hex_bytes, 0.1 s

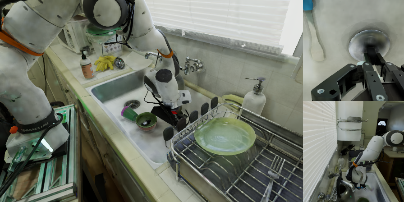R 114 634 690, 24 94 24, -70 0 72, 15. Camera 682, -3 58 81, 100 5 0

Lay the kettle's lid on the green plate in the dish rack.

7FE7FE8038047FF806FFE
